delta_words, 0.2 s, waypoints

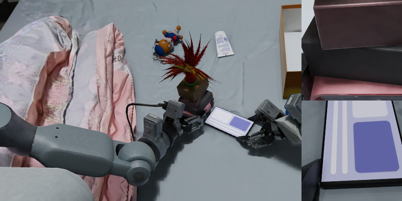R 73 841 548, -63 61 48, 60 0 80, 72. L -56 824 642, 51 36 78, 84 0 -55, 74. Camera 850, -18 76 63, 97 23 0

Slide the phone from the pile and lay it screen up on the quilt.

R right 19 up 13 near 20 tipaway 0 close 17 L right 1 down 5 near 1 tipaway 0 close 12
